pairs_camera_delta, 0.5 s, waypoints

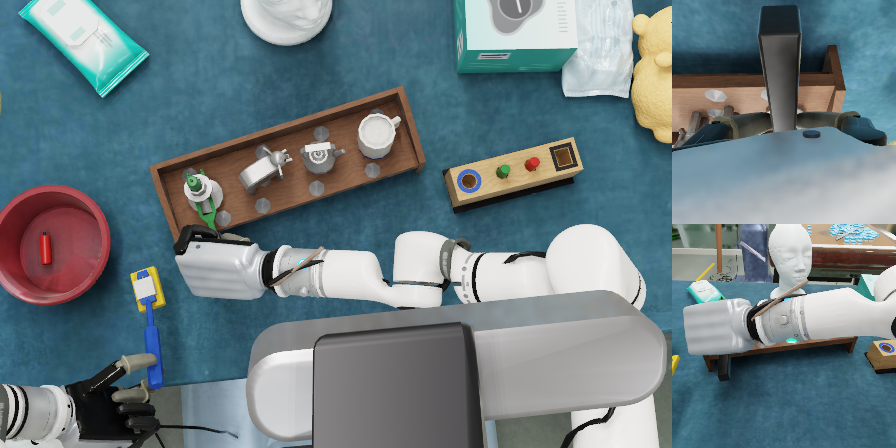R -164 24 1009, -17 -41 89, -96 29 -5, 17, tips -6 78 129, -6 121 135, -13 89 82, -31 89 77, -50 95 73. L -226 176 932, 74 -61 28, 15 56 81, 17, tips -6 73 128, -5 116 135, 6 83 82, 24 84 76, 43 90 74. Camera 1111, 0 -15 -99

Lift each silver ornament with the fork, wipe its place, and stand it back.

R: position x=+0 y=-6 z=-36 rotation rx=+0.1 ry=+0.0 rz=-0.1 grip=-17 thumb thumb_x=+0 thumb_y=+0 thumb_z=+0 | L: position x=+0 y=+0 z=+0 grip=-17 thumb thumb_x=+0 thumb_y=+0 thumb_z=+0 index index_x=+0 index_y=-1 index_z=+0 ring ring_x=+0 ring_y=+0 ring_z=+0
